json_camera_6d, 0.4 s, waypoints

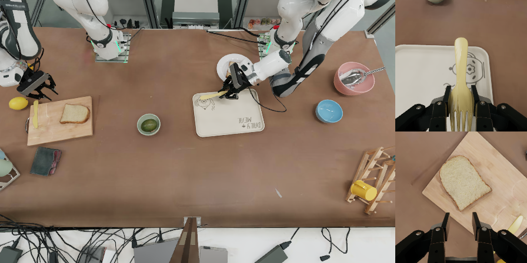R -715 -178 975, 14 42 90, -63 74 -25, 38. L 125 -198 1056, -70 33 64, -15 -94 32, 31. Camera 1035, 1 -33 -95
{"right": {"position": [-0.715, -0.178, 0.975], "rotation": [0.767, 0.528, -0.365, -0.626, 0.739, -0.248], "gripper": 0.038}, "left": {"position": [0.125, -0.198, 1.056], "rotation": [-0.701, -0.131, -0.701, -0.147, -0.935, 0.322], "gripper": 0.031}}

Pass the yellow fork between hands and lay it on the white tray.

{"right": {"position": [-0.791, -0.173, 0.986], "rotation": [0.582, 0.699, -0.416, -0.809, 0.552, -0.204], "gripper": 0.038}, "left": {"position": [0.148, -0.176, 1.087], "rotation": [-0.682, -0.156, -0.714, -0.118, -0.941, 0.318], "gripper": 0.000}}
